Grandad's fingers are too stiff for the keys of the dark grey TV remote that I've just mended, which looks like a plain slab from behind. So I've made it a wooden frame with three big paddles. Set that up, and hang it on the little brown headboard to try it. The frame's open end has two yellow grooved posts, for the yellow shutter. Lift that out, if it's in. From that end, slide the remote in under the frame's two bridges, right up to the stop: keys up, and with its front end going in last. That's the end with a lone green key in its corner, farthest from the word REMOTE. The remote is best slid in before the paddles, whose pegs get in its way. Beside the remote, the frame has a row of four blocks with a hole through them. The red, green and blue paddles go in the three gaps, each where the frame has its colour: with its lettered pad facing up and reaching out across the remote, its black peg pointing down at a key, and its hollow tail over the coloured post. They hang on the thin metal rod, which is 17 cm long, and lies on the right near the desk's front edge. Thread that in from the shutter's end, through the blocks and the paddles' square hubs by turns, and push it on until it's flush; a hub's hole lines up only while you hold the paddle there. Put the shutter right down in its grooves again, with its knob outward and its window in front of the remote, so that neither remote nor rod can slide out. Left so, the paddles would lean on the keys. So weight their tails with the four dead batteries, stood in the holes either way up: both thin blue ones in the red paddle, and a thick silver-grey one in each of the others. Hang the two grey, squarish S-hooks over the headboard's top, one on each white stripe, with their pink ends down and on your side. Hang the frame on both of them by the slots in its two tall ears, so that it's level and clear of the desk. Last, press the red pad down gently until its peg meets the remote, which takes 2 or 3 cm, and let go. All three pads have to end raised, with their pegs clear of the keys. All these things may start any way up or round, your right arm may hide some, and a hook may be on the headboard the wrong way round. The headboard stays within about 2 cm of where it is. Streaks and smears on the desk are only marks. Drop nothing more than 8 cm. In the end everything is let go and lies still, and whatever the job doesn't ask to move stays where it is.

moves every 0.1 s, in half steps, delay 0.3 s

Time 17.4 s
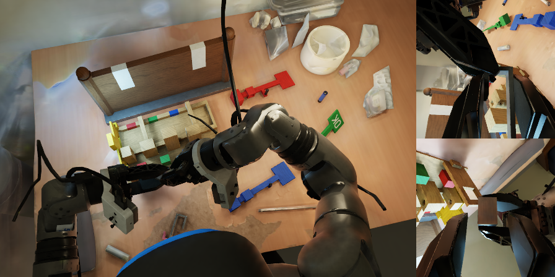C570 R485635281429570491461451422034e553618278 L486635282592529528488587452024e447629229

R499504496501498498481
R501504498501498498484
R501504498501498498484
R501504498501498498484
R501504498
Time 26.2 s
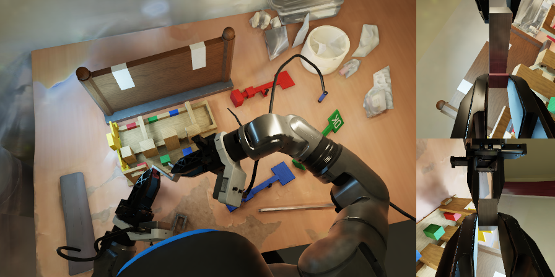C570 R489633281416549475449414503016e564619271 L479638285541480589550587497016e474643205

L504498499
L504498499
L506498500
L504498499
L504498499
L504498499
L506498500
L506498500
L504498499
L504498499
L504498499
L504498499
L504498499
L504498499
L504498499
L504498499
L504498499
L504498499
L504498499
L504498499
L504498499
L502496501e487498496
L502494501e460492487
L504496499e440486479
L504500499e447486483
L504502499e473492492
hold
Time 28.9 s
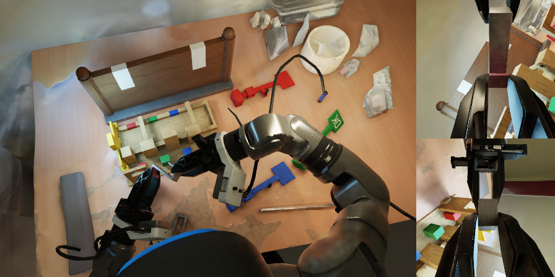C570 R489633281416548475450414503016e565619271 L479638285542480589549587496016e472642204

L502496501
L502496499
L502496499
L501496498
L501496498
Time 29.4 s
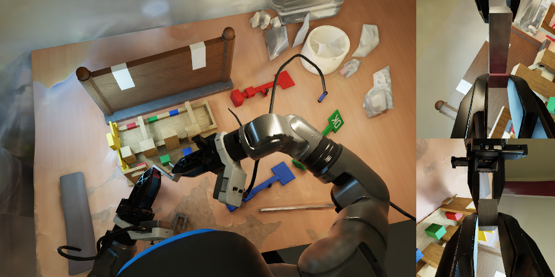C570 R489633281417549475449414503016e565619271 L480638285541480589550587496016e464640202

L502496499
L502496499
L502496499
L501496498
L501496498
L501496498
L501496498
L502496499e472490496
L502496499e445478497
L502496499e429468503
L504498501e431464509
L504498501e434460519
L504498501e440458527
L502496499e445456532
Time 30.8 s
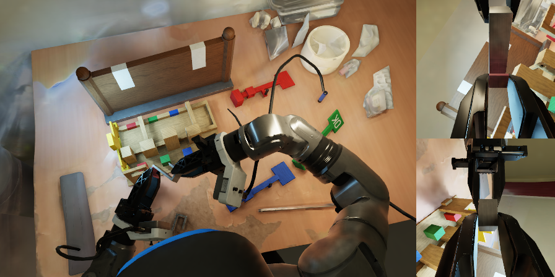C570 R489633281416549475449414503016e564619271 L479638285542480589549587497016e456636203

L502496499e452456538
L505498497e468468531
L505498497
L504496499
R499496504 L502492501
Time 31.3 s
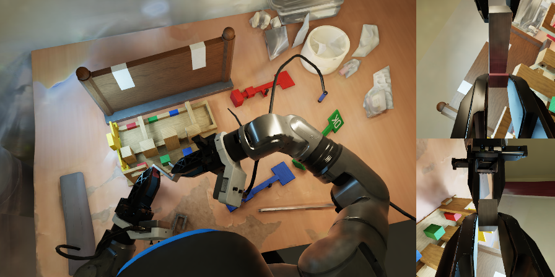C570 R489633281416549475449414503016e565619271 L479638285542480589548587497016e443627209

R499496504 L502490501
R497496503 L501490502
R497496503 L501490502
R499496504 L501490502
R499496504 L501490502
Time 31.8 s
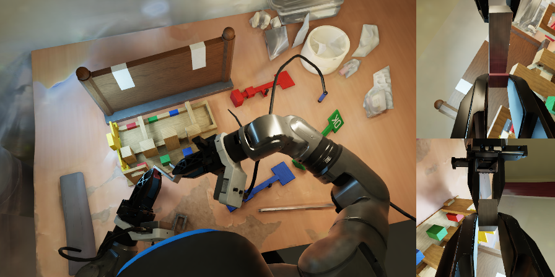C570 R489633281417549475448415503016e565619271 L480639285541480589550587496016e442625210

R497496503 L501490502
R497496503 L501490502
R497496503 L501490502
R499496504 L501490502
R499496504 L501490502
R497496503499502502514 L501490502
R497496503499502502513 L501490502
R498496506499502502510 L499490504
R502498509 L488492507505496505490
R502500509 L488492507505496505490
R502500509 L488492507505496505490
R515492513 L470490481500488494490
R527486516 L452488455496482484490
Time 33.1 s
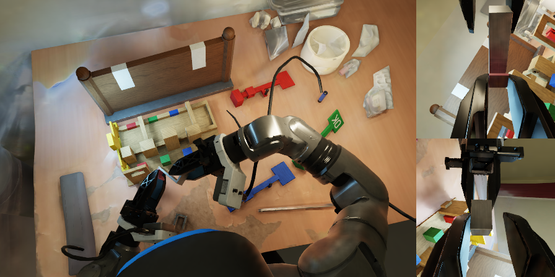C570 R489633280416548474450414503028e565619271 L482639284544481588551586494016e441625209

R530484519 L452486451494480477490
R535492522493510490500 L456478465494478471490
R540500528483516481500 L458476473493476467490
R535512529474520474513 L462476489490474464490
R524520524471522471513 L469474508488472463490
